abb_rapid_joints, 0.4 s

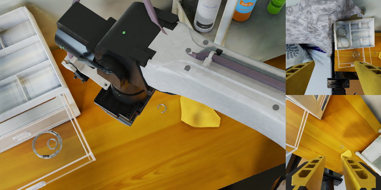R joints 32 96 80 -69 4 -3, 277 -67 135, 11 -1 -99, 57 -82 7, 36. L joints 12 78 99 -83 7 10, 282 268 310, 47 -2 -88, -1 -100 2, 94. Camera 68 1 743, 32 -14 -94, -39 -92 0
T_ROB_R: MoveAbsJ [32.5,96.2,80.1,-69.3,4.4,-2.5], vmax, fine, tool0;
T_ROB_R: g_MoveTo 35.9;
T_ROB_L: MoveAbsJ [12.0,77.7,98.6,-83.3,7.2,10.4], vmax, fine, tool0;
T_ROB_L: g_MoveTo 93.7;

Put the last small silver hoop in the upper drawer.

T_ROB_R: MoveAbsJ [23.3,94.8,70.8,-63.9,0.6,-34.5], vmax, fine, tool0;
T_ROB_R: g_MoveTo 36.6;
T_ROB_L: g_MoveTo 94.0;
